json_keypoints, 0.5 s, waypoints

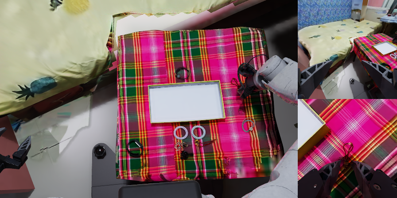R 424 -392 17, 15 14 -98, 71 -71 1, 33. L 256 403 261, 75 -33 -57, -38 -92 3, 79. Camera 86 14 1169, 27 -2 -96, -8 -100 0
{"right": {"points": [406.3, -408.2, 134.4, 405.8, -373.0, 16.7, 443.0, -410.1, 17.2]}, "left": {"points": [166.0, 443.0, 329.4, 237.3, 357.6, 262.6, 275.2, 448.8, 259.5]}}

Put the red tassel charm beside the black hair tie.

{"right": {"points": [407.3, -407.0, 129.7, 406.6, -371.2, 12.1, 444.2, -408.9, 12.5]}}
